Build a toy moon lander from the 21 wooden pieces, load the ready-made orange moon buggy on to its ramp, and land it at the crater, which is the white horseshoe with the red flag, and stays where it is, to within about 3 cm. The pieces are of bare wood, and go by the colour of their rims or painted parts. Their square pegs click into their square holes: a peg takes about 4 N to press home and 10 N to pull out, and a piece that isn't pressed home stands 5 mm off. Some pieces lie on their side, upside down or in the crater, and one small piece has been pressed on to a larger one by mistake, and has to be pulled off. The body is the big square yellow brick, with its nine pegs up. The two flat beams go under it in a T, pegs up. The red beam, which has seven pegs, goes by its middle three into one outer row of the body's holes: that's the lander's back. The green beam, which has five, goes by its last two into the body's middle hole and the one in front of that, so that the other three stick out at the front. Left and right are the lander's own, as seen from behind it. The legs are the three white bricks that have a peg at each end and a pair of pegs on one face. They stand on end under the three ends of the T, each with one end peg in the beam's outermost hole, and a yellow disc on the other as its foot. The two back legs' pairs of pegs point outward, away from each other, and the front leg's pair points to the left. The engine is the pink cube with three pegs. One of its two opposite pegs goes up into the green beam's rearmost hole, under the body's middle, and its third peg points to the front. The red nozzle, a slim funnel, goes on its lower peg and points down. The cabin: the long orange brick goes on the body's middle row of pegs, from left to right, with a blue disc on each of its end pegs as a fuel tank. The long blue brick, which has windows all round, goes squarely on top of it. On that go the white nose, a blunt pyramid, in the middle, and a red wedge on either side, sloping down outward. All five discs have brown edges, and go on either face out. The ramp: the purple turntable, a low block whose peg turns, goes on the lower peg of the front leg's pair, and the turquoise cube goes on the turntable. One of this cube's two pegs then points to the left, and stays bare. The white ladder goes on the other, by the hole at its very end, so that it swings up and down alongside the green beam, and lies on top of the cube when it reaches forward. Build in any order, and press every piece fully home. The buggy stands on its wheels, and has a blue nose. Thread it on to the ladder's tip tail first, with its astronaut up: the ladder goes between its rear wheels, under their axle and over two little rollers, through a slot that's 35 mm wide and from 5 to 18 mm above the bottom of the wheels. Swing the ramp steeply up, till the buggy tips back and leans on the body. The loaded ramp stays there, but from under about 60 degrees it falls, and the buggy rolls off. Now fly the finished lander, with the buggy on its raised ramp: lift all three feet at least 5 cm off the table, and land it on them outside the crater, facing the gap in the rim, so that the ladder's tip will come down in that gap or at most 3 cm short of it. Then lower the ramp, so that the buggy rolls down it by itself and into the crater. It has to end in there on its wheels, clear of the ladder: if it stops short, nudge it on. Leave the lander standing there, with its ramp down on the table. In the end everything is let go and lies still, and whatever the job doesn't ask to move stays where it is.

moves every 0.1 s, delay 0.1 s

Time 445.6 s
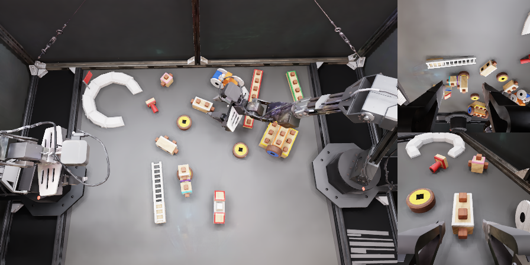C571 R505725351418548532463499407051 L429672286538592505491498600051

R500489503 L500502498500504498500
R499489503 L502503499
R499487504501501503500 L503502499
R499489502 L504501499
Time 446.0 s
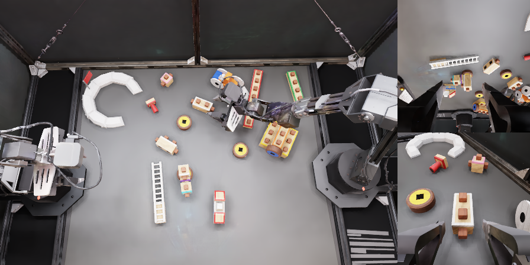C571 R505725351418548532463499407051 L428672285541591503496499600051

R499487503 L504501499
R499488503 L504501499
R499489503 L504502499
R499488503 L504501499
R499488503 L504501499
R499489502 L504501499
R499488503 L504501499
R499488503 L504501499
R499488503 L504501500
R500489503 L504501499
R500489503 L504501499
R500489503 L504501499
R499488504 L504501499
R492491504 L504501499
R486494506 L504501499
R488495503 L504501499
R487492504 L504500499
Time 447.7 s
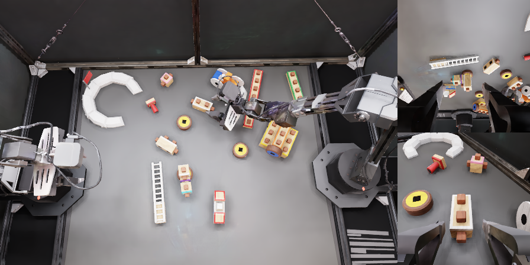C571 R503726353419548532462498408051 L428672285541591503496499600051

R486492503 L504502499
R487492503 L504500499
R491492501 L504501499
R490491500 L504501499
